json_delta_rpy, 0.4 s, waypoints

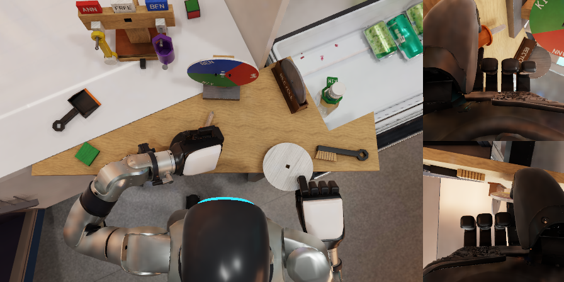R 133 -183 39, 70 49 -52, 54 12 83, 5, tips -61 91 180, -67 113 184, -56 85 122, -74 95 116, -93 101 109. L 250 46 16, 56 -20 -80, 33 94 -1, 23, tips -24 -74 194, -26 -118 199, -29 -83 134, -49 -87 131, -70 -93 128. Camera 81 27 878, 18 0 -98, -1 -100 0

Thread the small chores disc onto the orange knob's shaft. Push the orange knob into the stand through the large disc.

{"right": {"position": {"x": 38.0, "y": 20.2, "z": 17.8}, "rotation": {"roll": 18.8, "pitch": -0.7, "yaw": 4.2}, "grip": 0.00, "thumb": {"thumb_x": -0.3, "thumb_y": -1.0, "thumb_z": 0.5}, "index": {"index_x": -0.1, "index_y": 0.3, "index_z": 0.2}}, "left": {"position": {"x": -0.3, "y": -0.4, "z": -0.1}, "grip": 0.08}}
